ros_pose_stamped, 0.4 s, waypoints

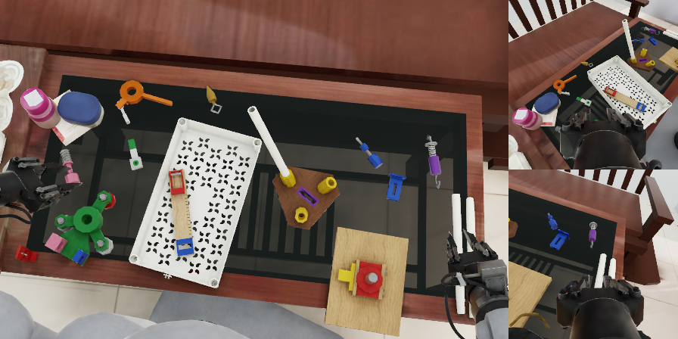R 486 -291 45, 64 27 -72, 56 -81 20, 27. L 228 401 240, 52 -24 -82, -43 -90 0, 34. Camera 120 -5 1193, 26 12 -96, 43 -90 0
right_pose: {position: {x: 0.4858, y: -0.2911, z: 0.0448}, orientation: {x: -0.872, y: -0.311, z: -0.377, w: 0.021}}
right_gripper: {position: 0.0274}
left_pose: {position: {x: 0.2276, y: 0.4014, z: 0.2403}, orientation: {x: 0.931, y: -0.210, z: 0.292, w: 0.063}}
left_gripper: {position: 0.0336}

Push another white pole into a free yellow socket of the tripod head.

right_pose: {position: {x: 0.4914, y: -0.3320, z: 0.0355}, orientation: {x: -0.909, y: -0.173, z: -0.373, w: 0.069}}
right_gripper: {position: 0.0288}
left_pose: {position: {x: 0.2271, y: 0.4015, z: 0.2399}, orientation: {x: 0.930, y: -0.212, z: 0.292, w: 0.065}}
left_gripper: {position: 0.0343}
